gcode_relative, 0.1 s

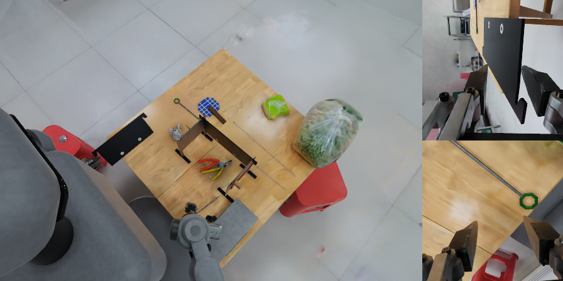R 181 -34 93, 8 29 -95, -79 -57 -24, 52. L 47 417 26, 97 -1 -23, -23 -2 -97, 37. Camera 171 -177 1111, 26 28 -93, 73 -68 0

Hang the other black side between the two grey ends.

T1 G91 G1 X0.0 Y0.0 Z0.0 A0.0 B0.0 C0.0 S51.6
T2 G91 G1 X-0.9 Y0.3 Z-0.8 A0.2 B0.2 C0.0 S37.2
